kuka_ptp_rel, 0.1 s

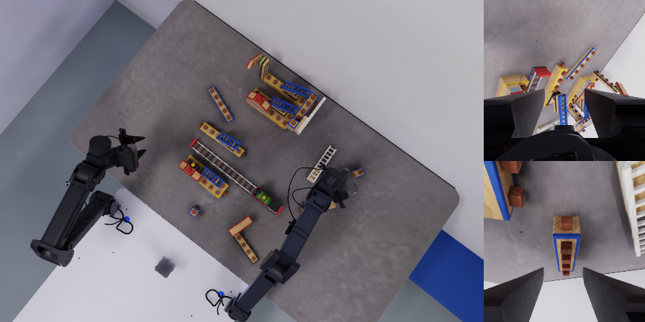R joints 2 137 116 -32 21 25, 603 -332 70, 56 -31 -77, 48 88 0, 45. L joints 15 47 40 -37 24 76, 265 311 182, 73 -20 -66, 67 43 61, 45. Camera 296 -116 1526, 10 9 -99, 61 -79 -1

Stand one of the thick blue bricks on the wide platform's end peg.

R: PTP_REL {A1 -0.01, A2 -0.05, A3 -0.17, A4 0.11, A5 -0.05, A6 -0.01}
R: GRIP(44.5)
L: GRIP(44.9)
